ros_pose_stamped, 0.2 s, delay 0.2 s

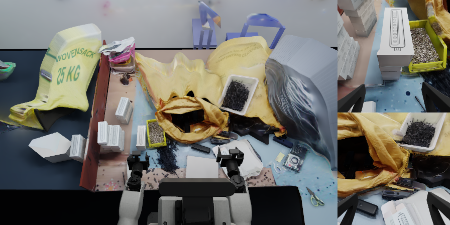R 447 -247 235, 94 0 -34, 1 -100 1, 89. L 448 242 149, 87 1 -49, 1 -100 0, 73. Camera 55 57 1388, 47 1 -88, 0 -100 -1
right_pose: {position: {x: 0.4471, y: -0.2469, z: 0.2347}, orientation: {x: 0.819, y: 0.005, z: 0.573, w: 0.001}}
right_gripper: {position: 0.0890}
left_pose: {position: {x: 0.4477, y: 0.2422, z: 0.1488}, orientation: {x: -0.864, y: -0.003, z: -0.504, w: 0.002}}
left_gripper: {position: 0.0734}

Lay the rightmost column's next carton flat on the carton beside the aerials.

left_pose: {position: {x: 0.4596, y: 0.2382, z: 0.1642}, orientation: {x: -0.859, y: 0.003, z: -0.512, w: 0.000}}
left_gripper: {position: 0.0743}
